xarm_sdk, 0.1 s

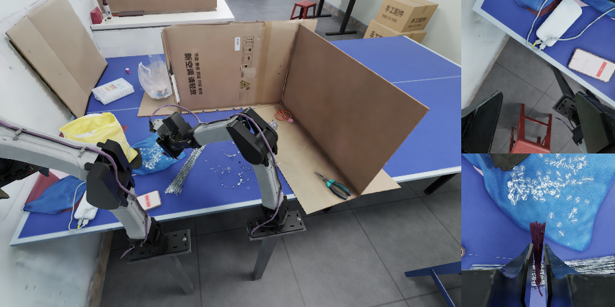R 349 164 106, 48 62 -62, 81 -58 4, 12. L 97 476 330, 45 31 -84, 57 -82 1, 87. Camera -306 14 793, 66 -12 -75, -18 -98 0
right.set_servo_cartesian([348.7, 164.1, 106.1, 176.4, -51.6, 57.2])
right.set_gripper_position(118)
left.set_servo_cartesian([97.3, 475.8, 330.1, 179.6, -33.1, 34.9])
left.set_gripper_position(850)

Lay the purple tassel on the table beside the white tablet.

right.set_servo_cartesian([321.6, 212.0, 95.1, 177.6, -50.0, 67.8])
right.set_gripper_position(49)
left.set_servo_cartesian([97.4, 475.8, 330.1, 179.5, -33.1, 34.9])
